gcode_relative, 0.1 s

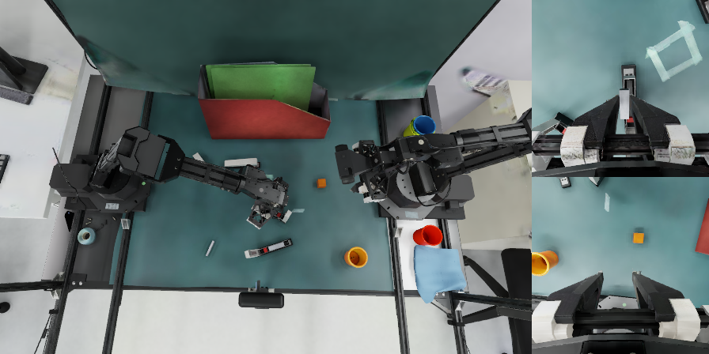R -29 -240 203, -3 25 -97, 99 14 0, 37. L -75 -4 56, 7 16 -98, 84 -54 -2, 11. Camera -268 -2 975, 30 -1 -95, 2 -100 1

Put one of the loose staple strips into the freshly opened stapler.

T1 G91 G1 X0.0 Y0.0 Z0.0 A0.0 B0.0 C0.0 S37.8
T2 G91 G1 X0.0 Y0.0 Z0.0 A0.0 B0.0 C0.0 S0.0
